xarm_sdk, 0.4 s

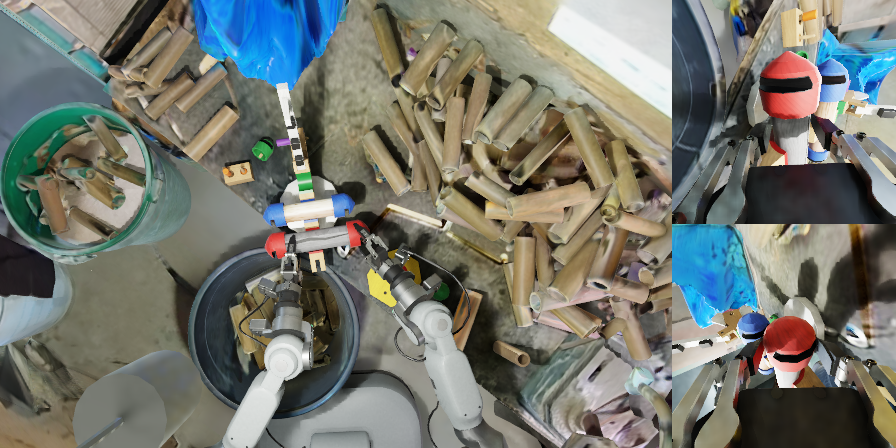R 588 -58 128, 69 56 -46, -51 -7 -86, 68. L 564 100 129, 86 -7 -51, 51 8 86, 52. Camera 518 -3 1321, 8 0 -100, -2 -100 0
right.set_servo_cartesian([588.2, -57.9, 128.1, -118.0, 13.7, -58.2])
right.set_gripper_position(572)
left.set_servo_cartesian([563.7, 100.2, 128.9, 120.7, 6.1, 89.0])
left.set_gripper_position(439)

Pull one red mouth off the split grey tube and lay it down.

right.set_servo_cartesian([598.7, -80.3, 127.8, -117.9, 13.5, -55.6])
right.set_gripper_position(226)
left.set_servo_cartesian([561.8, 92.5, 127.9, 120.5, 6.0, 91.6])
left.set_gripper_position(88)
